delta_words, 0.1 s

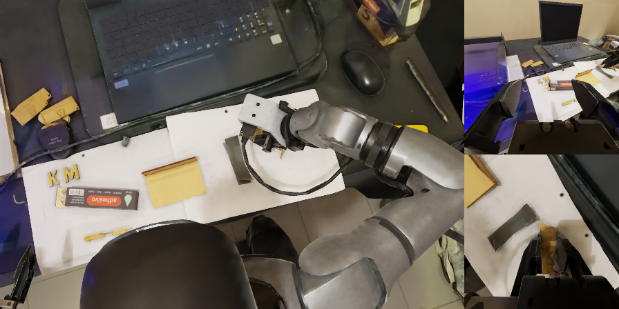R 52 721 205, -47 87 16, 33 1 94, 24. L -328 588 -5, 11 28 95, 99 -4 -10, 80. Camera 736, 0 97 22, 100 0 0

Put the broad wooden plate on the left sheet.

R right 2 near 9 tipnear 1 close 7 L right 0 tipaway 0
